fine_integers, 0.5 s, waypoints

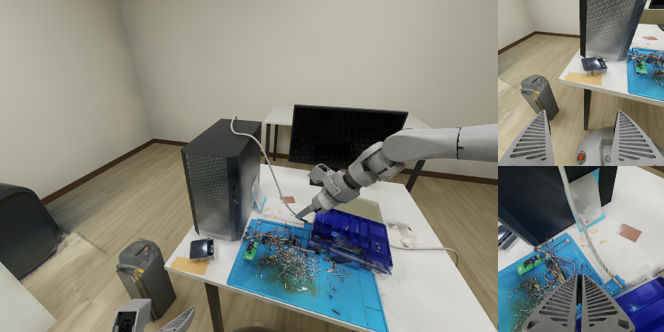R 435 -164 118, 32 41 -85, 65 -75 -12, 6. L 147 233 67, 76 2 -65, 2 -100 -1, 119. Base. Camera -115 24 641, 87 0 -50, 0 -100 0
43499,-16402,11786,-26098,-9260,-6567,590,14673,23259,6740,-28343,-139,-13107,11876,0,0,0

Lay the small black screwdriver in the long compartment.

45577,-24075,12683,-29583,-2033,-4794,53,14672,23262,6727,-28357,-148,-13098,11875,-15,-18,-7
